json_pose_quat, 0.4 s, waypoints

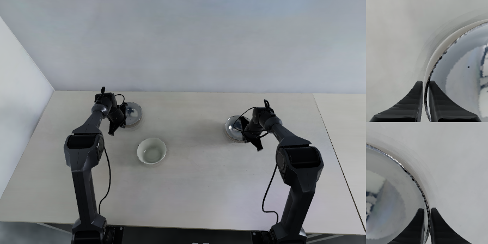R 407 -259 64, 8 4 -100, -92 -39 -9, 6. L 481 316 62, 13 -4 -99, 96 -26 13, 6. Camera -88 4 936, 56 2 -83, 2 -100 -1
{"right": {"position": [0.407, -0.259, 0.064], "rotation": [0.041, -0.834, 0.550, -0.023], "gripper": 0.006}, "left": {"position": [0.481, 0.316, 0.062], "rotation": [0.056, 0.794, 0.605, 0.037], "gripper": 0.006}}

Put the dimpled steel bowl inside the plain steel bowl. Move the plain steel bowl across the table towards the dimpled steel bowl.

{"right": {"position": [0.402, -0.252, 0.106], "gripper": 0.000}, "left": {"position": [0.467, 0.289, 0.103], "rotation": [0.056, 0.813, 0.578, 0.033], "gripper": 0.000}}
